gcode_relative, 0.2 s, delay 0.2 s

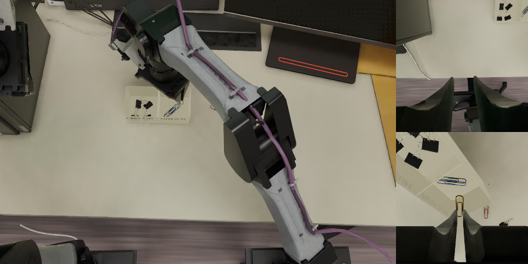R 372 34 73, 8 4 -100, 79 -61 4, 8. L 276 270 311, 48 -1 -88, -2 -100 -1, 27. Camera 2 11 818, 35 -3 -93, -2 -100 3

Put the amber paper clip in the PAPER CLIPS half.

T1 G91 G1 X-2.3 Y-1.1 Z-13.0 A-0.4 B0.2 C-0.1 S0.0
T2 G91 G1 X0.0 Y0.0 Z0.0 A0.0 B0.0 C0.0 S26.1
